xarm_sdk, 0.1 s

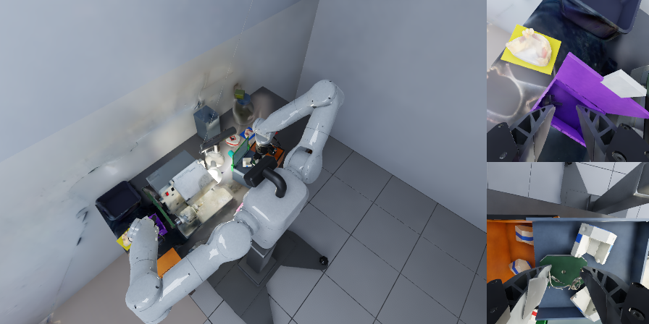R 265 -275 160, -2 3 -100, -17 99 3, 46. L 404 380 73, 39 -6 -92, 40 -89 22, 30. Camera -181 348 1260, 38 -41 -83, -72 -69 1
right.set_servo_cartesian([265.4, -274.6, 160.3, 178.2, -0.6, -170.4])
right.set_gripper_position(491)
left.set_servo_cartesian([404.2, 380.4, 72.7, 166.5, -18.8, 28.5])
left.set_gripper_position(324)

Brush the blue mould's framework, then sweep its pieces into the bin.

right.set_servo_cartesian([265.5, -274.7, 174.4, 170.8, -0.1, -170.3])
right.set_gripper_position(362)
left.set_servo_cartesian([388.4, 376.5, 100.4, 163.6, -18.1, 34.6])
